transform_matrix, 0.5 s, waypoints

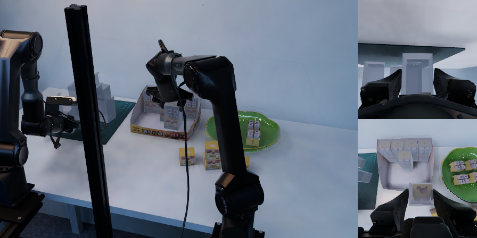R 405 -27 134, 50 0 -87, -2 -100 -1, 51. L 357 339 41, 87 10 -49, -12 99 0, 47. Camera -732 -358 803, 82 23 -52, 26 -96 0
right matrix: 0.866 -0.017 0.501 0.405 -0.020 -1.000 0.001 -0.027 0.500 -0.011 -0.866 0.134; gripper: 0.051
left matrix: -0.487 -0.121 0.865 0.357 -0.063 0.993 0.103 0.339 -0.871 -0.005 -0.491 0.041; gripper: 0.047

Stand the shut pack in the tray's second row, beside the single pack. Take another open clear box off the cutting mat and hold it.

right matrix: 0.865 -0.013 0.502 0.448 -0.017 -1.000 0.004 -0.034 0.502 -0.012 -0.865 0.130; gripper: 0.041
left matrix: -0.517 -0.112 0.849 0.353 -0.059 0.994 0.096 0.337 -0.854 -0.001 -0.520 0.034; gripper: 0.037
